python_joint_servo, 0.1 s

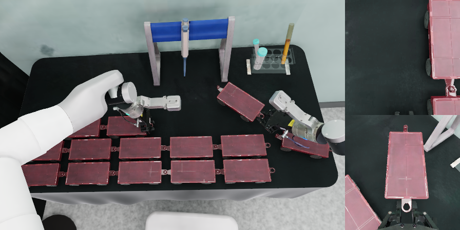R joints 33 68 -53 -95 44 19 25, 482 -238 91, 51 53 -68, 79 -60 13, 18. L joints -86 37 113 -76 -37 29 -49, 464 158 38, 1 -23 -97, -100 -6 0, 18. Camera 142 2 886, 39 8 -92, 5 -100 -7
right.servo_j([0.571, 1.186, -0.930, -1.651, 0.760, 0.325, 0.440])
right.gripper.move(0.018)
left.servo_j([-1.503, 0.640, 1.966, -1.323, -0.643, 0.511, -0.856])
left.gripper.move(0.018)

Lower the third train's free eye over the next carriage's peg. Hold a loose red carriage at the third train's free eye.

right.servo_j([0.636, 1.119, -0.955, -1.605, 0.694, 0.315, 0.545])
right.gripper.move(0.000)
left.gripper.move(0.000)
